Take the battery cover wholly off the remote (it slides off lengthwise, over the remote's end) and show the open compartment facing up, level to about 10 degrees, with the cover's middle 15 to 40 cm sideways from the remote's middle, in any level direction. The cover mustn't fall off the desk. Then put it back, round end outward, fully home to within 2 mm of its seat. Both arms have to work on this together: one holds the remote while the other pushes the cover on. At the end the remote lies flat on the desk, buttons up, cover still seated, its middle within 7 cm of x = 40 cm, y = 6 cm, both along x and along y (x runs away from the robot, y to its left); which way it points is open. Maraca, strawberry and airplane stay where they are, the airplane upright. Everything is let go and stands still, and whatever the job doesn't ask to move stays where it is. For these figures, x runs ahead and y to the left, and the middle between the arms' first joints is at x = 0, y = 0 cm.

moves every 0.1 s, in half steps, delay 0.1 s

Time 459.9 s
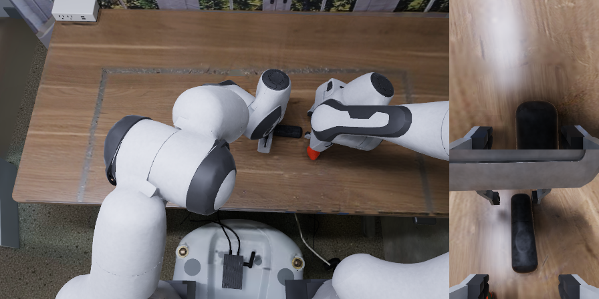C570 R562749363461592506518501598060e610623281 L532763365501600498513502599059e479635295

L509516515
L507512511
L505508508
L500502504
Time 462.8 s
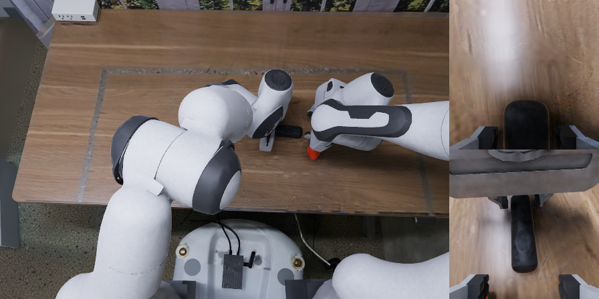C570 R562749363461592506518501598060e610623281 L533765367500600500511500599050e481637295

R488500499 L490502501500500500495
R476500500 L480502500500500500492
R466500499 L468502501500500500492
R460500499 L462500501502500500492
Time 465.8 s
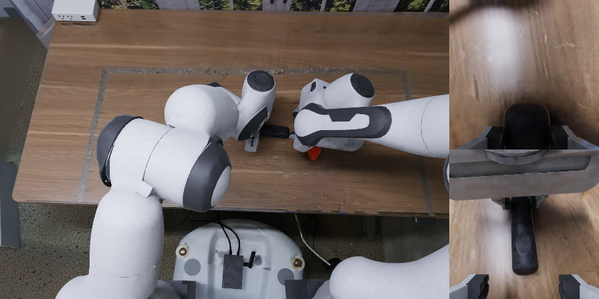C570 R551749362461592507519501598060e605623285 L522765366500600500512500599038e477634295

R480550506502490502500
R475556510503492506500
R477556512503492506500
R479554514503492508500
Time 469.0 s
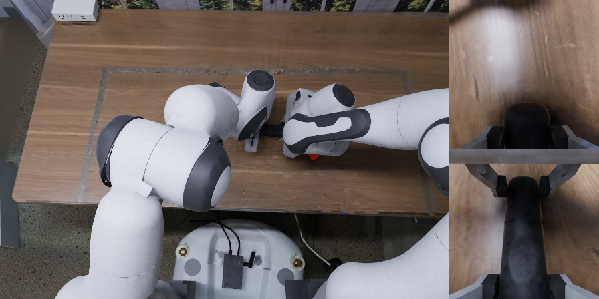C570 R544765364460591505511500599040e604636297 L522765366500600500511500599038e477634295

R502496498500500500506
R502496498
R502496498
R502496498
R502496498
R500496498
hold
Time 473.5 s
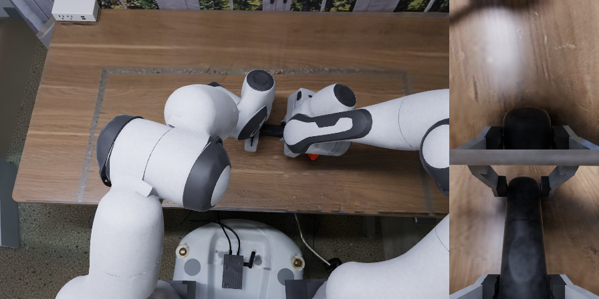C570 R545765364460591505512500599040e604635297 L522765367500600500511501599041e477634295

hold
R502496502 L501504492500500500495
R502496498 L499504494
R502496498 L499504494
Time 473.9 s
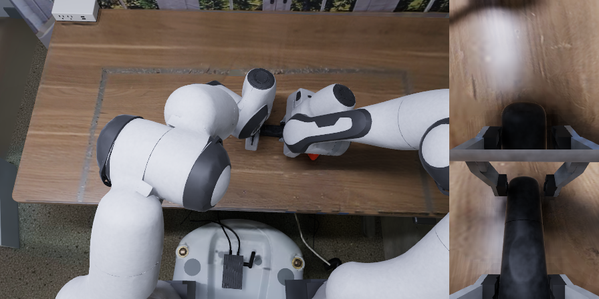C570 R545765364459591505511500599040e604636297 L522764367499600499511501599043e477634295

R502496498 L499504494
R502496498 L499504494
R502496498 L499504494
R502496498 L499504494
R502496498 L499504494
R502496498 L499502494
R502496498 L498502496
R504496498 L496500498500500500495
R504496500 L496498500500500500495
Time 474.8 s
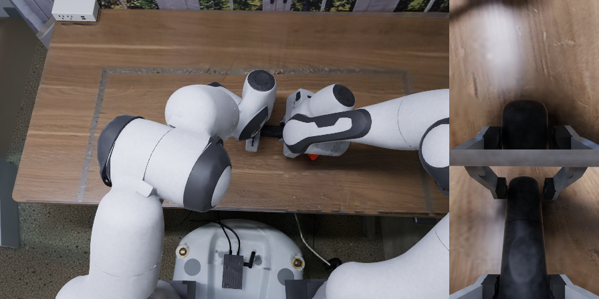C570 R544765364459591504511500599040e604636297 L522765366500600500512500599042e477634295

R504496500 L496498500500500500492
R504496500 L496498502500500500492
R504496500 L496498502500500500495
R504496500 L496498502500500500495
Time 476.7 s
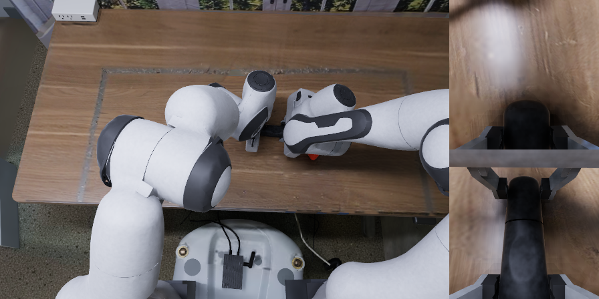C570 R545765364460591505511500599040e604635296 L522765366500600500511500599038e477634295

R522500500 L450498506
R518500500 L458496504
R512502501 L466496501
L476492498
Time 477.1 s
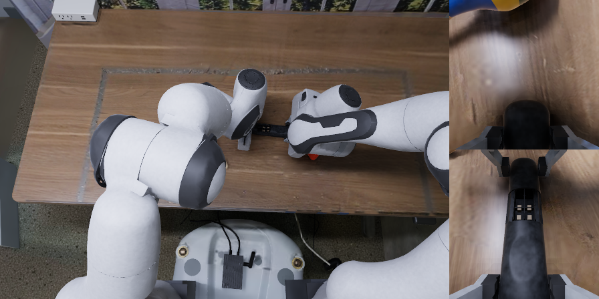C570 R549764363460592505513500599040e606634295 L516765368500600500510500599038e474634295

R496504502 L480490498
R492504503 L480488498
R490502505 L480488496
R491502507 L482466498
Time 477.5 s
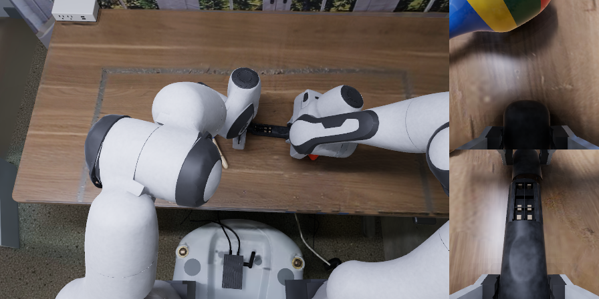C570 R550764363461592505513500599040e606634295 L512765369499600500510500599038e473633295

R493502509 L484444499
R493502509 L483430509
R493502509 L477426518
R493502509 L470438527
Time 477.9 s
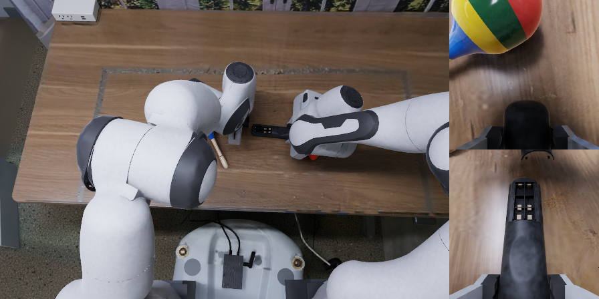C570 R550765362461592505511500599040e606634295 L509759372500600502510498599038e471630293

R495502508 L467450535494502501500
R497504508 L470470543492502501500
R497504506 L476482544492502501500
R496506504 L483492542492504501500
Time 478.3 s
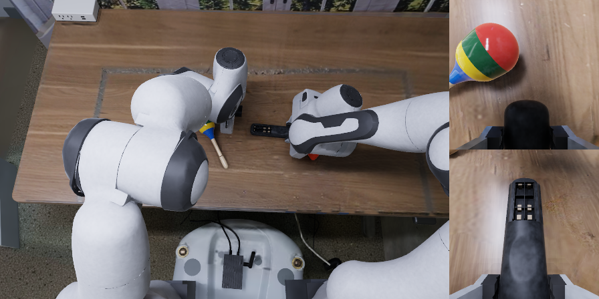C570 R549764363460592505511500599040e606634295 L503752377500600503510497599038e468628292

R496506502 L494500529492504501500
R498504502 L500508526492504501500
L502512524492504501500
L500512524494502501500
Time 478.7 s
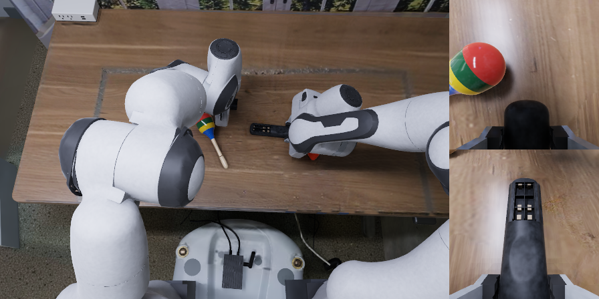C570 R549765364459591505511500599040e606635295 L500750382500600503510497599038e466628293

L498512524494502501500
L498510524494502501500
L498510524492504501500
L498508524492504501500
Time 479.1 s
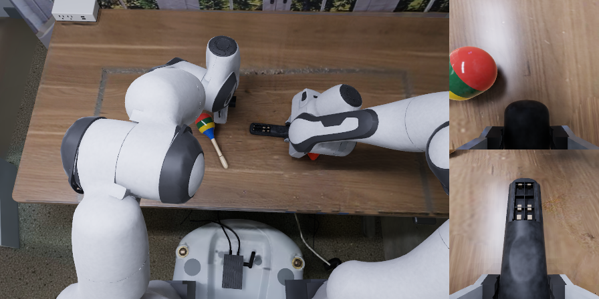C570 R549765364459591505511500599040e607635296 L498751384500600503510497599038e466630294

L502508518492502499500
L503508514494502499500
L507508507494502501500
L508508505494504501500
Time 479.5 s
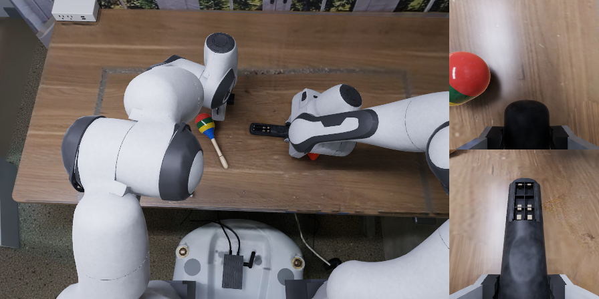C570 R549765364459591505511500599040e607635296 L497751386500600503510497599038e466631295

L508506505494504501500
L508506505494504501500
L508506505494502501500
L508504503
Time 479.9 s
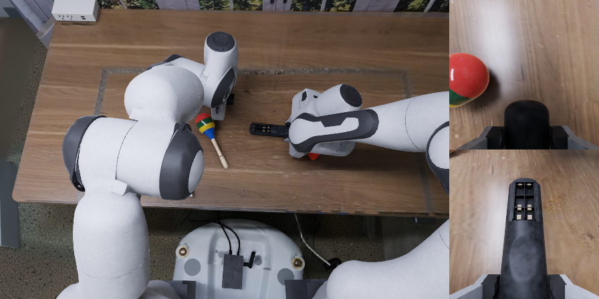C570 R549765364459591505511500599040e607635296 L497752387500600501511499599038e466632296

L508502501
L506500499
hold
hold
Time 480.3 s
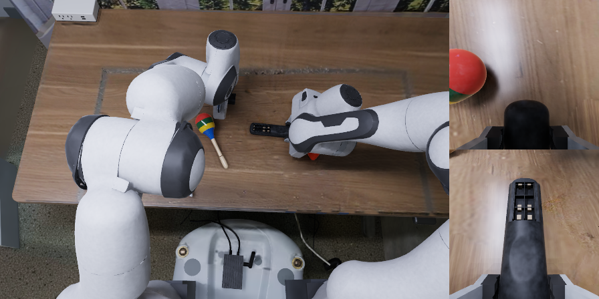C570 R549765364459591505511500599040e607635296 L498752387500600500512500599038e466633297

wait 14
L516496479
L533494459
L551494439
L562494428
L564500426
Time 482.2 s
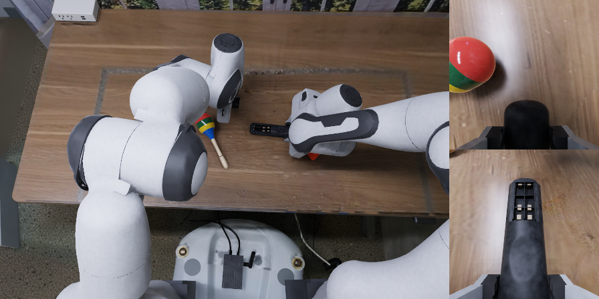C570 R549765364459591505511500599040e607635296 L503752383499600498513502599038e468632295

L562506428
L540506450506496497500
L535516459506496497500
L527520468506496497500
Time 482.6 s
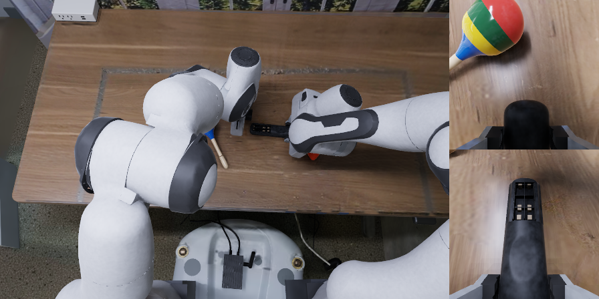C570 R549765364459591505511500599040e607635296 L512753373499600497513503599038e471629292

L528524470506496497500
L522520478506496497500
L521522484506498497500
L515526493506498497500
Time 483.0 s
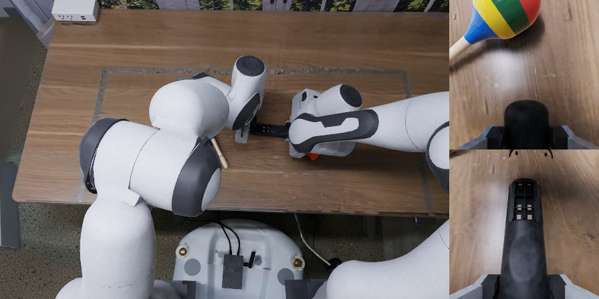C570 R549765364460591505511500599040e607635295 L515756369499600497513503599038e473629291

L514528497506496499500
L514532499506496499500
L514532501506498499500
L514534503506498499500
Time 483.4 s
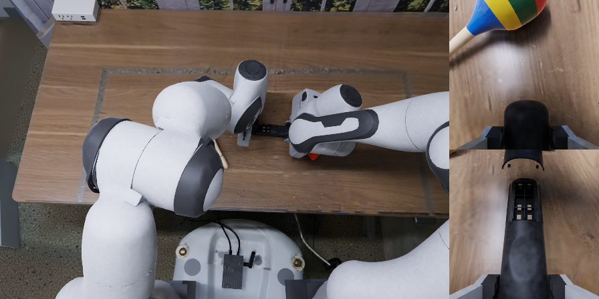C570 R549765364460591505511500599040e607635295 L516758367499600497512503599038e474629292

L512534503508498499500
L510530505508498499500
L509526507508498499500
L507520507506498499500
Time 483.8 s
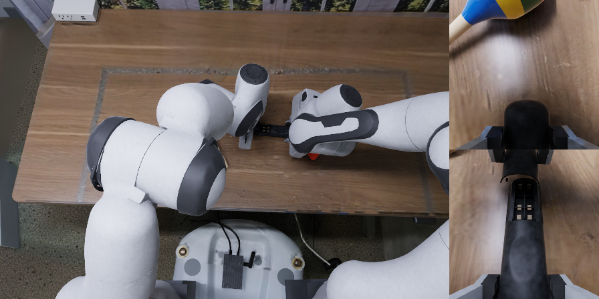C570 R549765364460591505511500599040e607635295 L517760366500600497512503599038e475631292

L505516510506498499500
L505514510506498499500
L505514510506498499500
L505512508
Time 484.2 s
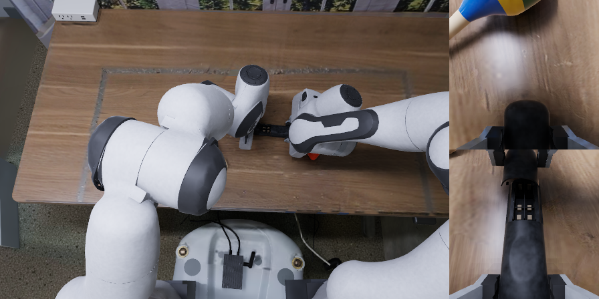C570 R549765364460591505511500599040e607635295 L518761366500600498512502599038e475631293

L504510506
L502506504
L500502504
L501498506
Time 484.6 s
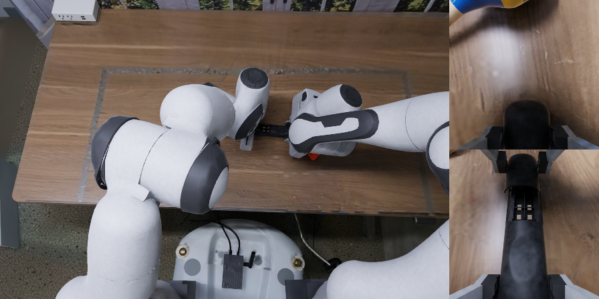C570 R549765364460591505511500599040e607635295 L518763366500600499511501599038e476632293

L501498506
L500498504
hold
hold
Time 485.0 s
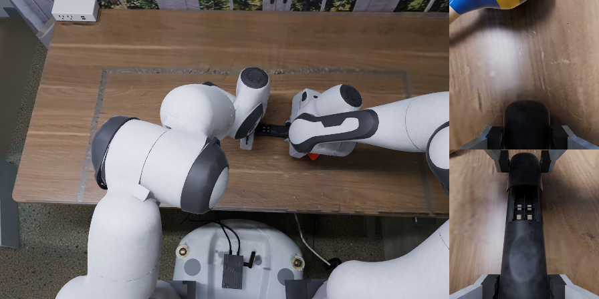C570 R549765364460591505511500599040e607635295 L518762367500600500511500599038e476632293

hold
L500506500
R498504500 L500514502
R498506500 L502520502
R496508500 L502524504
R496512500 L506522503
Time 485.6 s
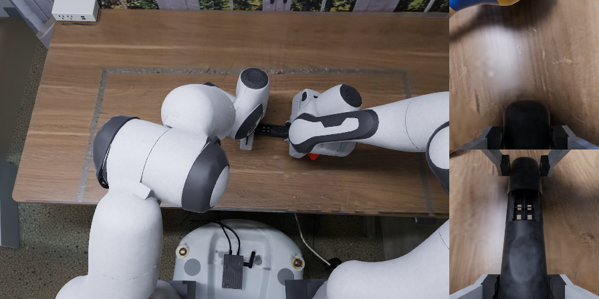C570 R549765364460591505511500599040e607635295 L518764367500600499512501599038e476633294

R494514503 L510518503
R492518503 L514516501
R492520501 L520516498
R490522501 L526516498
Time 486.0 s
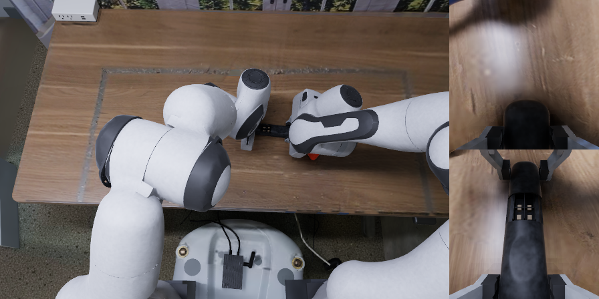C570 R549765364460591505512500599040e607635295 L519765367500600499512501599038e477634295

R488524501 L528516498
R486524501 L530518495
R484526501 L530518495
R478526500 L532520495
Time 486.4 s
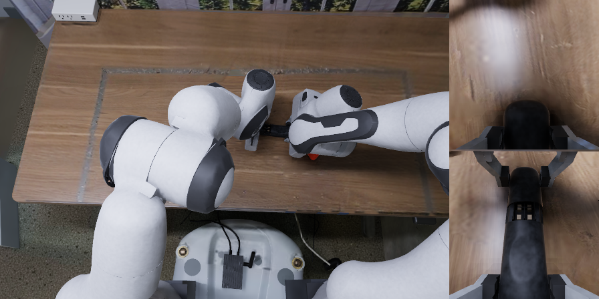C570 R549765364460591506512499599040e606635296 L522765367500600500512500599038e478635294

R474526500 L534520495
R468528501 L534522493
R466526501 L532518493
R462524501 L530516493
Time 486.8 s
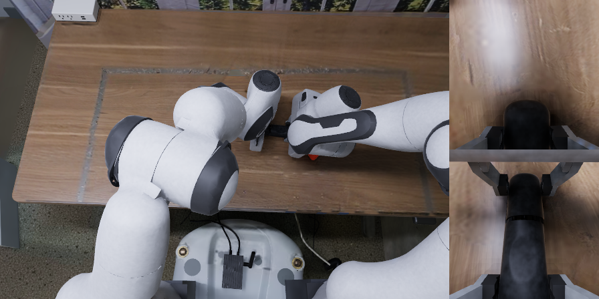C570 R549765364460592506512499599040e606635296 L526765367500600501512499599038e480635294

R458524502 L536516493
R454522502 L542516492
R454522502e486524523 L542516492e518518504
R452518502 L547514492
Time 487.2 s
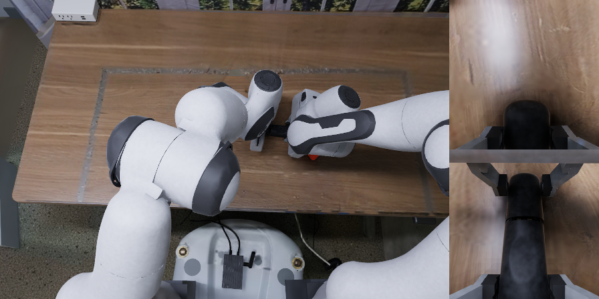C570 R548765364461592506513498599040e605635296 L526765367499600501512499599038e480635294

R454518502 L544514492
R454518502 L544514492
R454518502496496504500 L544514492
R454518502496496504500 L544514492
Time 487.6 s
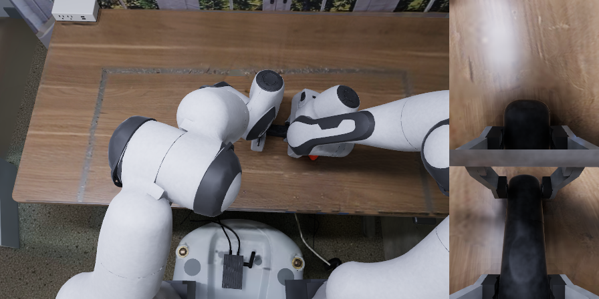C570 R548765364461592506513498599040e605635296 L526765367498600501512500599038e481636294

R454518502496496504500 L544514492
R500500500500500500500 L500500500500500500500
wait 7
L500500500500500500523
L500500500500500500523
L500500500500500500515
hold
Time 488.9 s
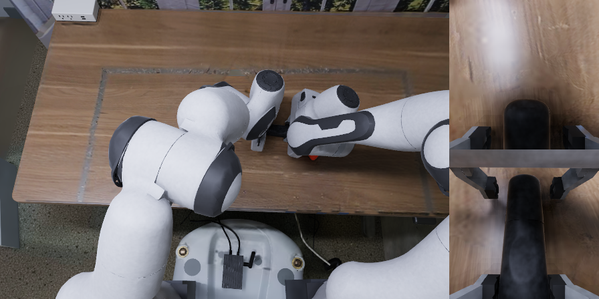C570 R548765364461592506513498599040e605635296 L526765367498600501512500599061e481635294

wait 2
L494474501
L488448501
R500482500 L476430500498498482500
R500464500 L465418495497498466500
R498444498501498514500 L450416484494498452500
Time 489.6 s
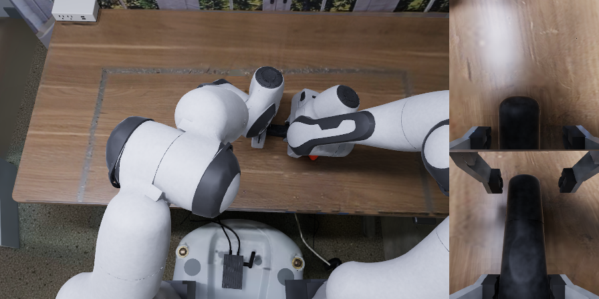C570 R548765364461592507513498599040e606634295 L526761369502600502511498599061e478634293

R500428496500498528500 L440418477495500446500
R497422490499496540500 L437424467497500444500
R497426488500494548500 L440426461499502444500
R485434485501492554500 L446430454499502446500
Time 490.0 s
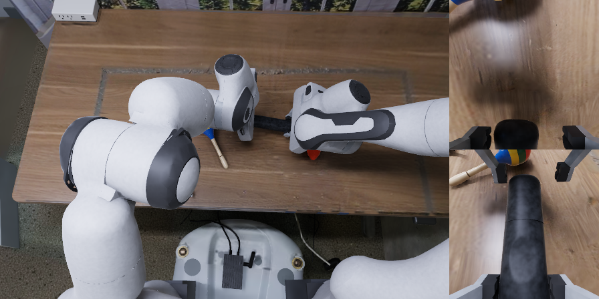C570 R547753364451587508513498599040e615633289 L520751370528596499508499600061e462628293

R471438484501492560500 L450430452501502446500
R456440484501492562500 L450432450502502448500
R448440484503492564500 L452434450502500448500
R444440483504494566500 L451438446502502448500
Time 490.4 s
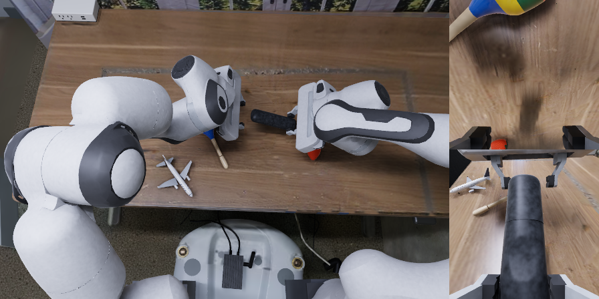C570 R546743361433574507510500599040e631639280 L512741367555584499505498600061e444624289

R440440479504494566500 L455440444499502446500e399484448
R438442477502494566500 L459442443499504442500e401492448
R436444473502494568500 L463442445499504442500
R435446471504494568500 L467442445501502440500
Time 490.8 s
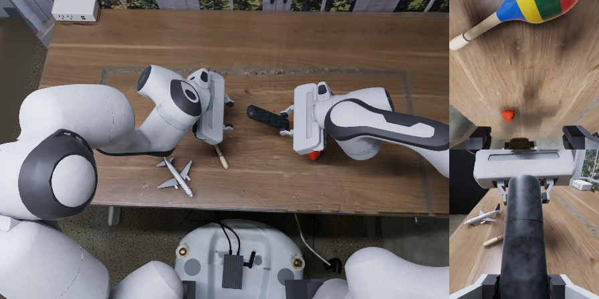C570 R539735358416555505507502600040e643652275 L504733362574567499502498600061e429623283

R433446472504494568500 L469440444501502440500
R433448470504494570500 L471440442503500438500
R431448470504494570500 L473438440503500438500
R431450468504496570500 L479436438503500438500
